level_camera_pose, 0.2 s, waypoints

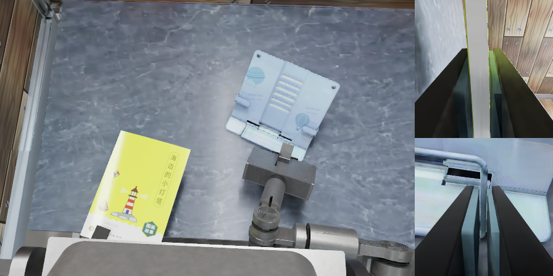R 198 929 286, 31 67 67, 94 -9 -34, 4. L -222 836 75, 33 1 94, 0 -100 1, 7. Camera 957, 0 94 33, 100 0 0
R550732322531567567594491466004 L445709269533501594500400501007

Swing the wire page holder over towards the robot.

R549733320535555576593490465000 L445709269533501594499400501000
